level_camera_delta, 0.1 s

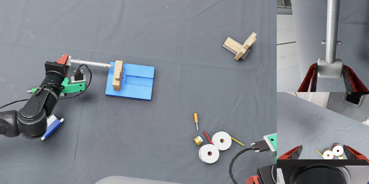R 305 727 -40, -2 99 -10, -97 -4 -23, 98. L -214 844 281, 16 57 81, -9 82 -56, 31. Camera 921, 0 97 22, 100 0 0

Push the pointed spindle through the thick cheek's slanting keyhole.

R500500500 L507499498500501500469
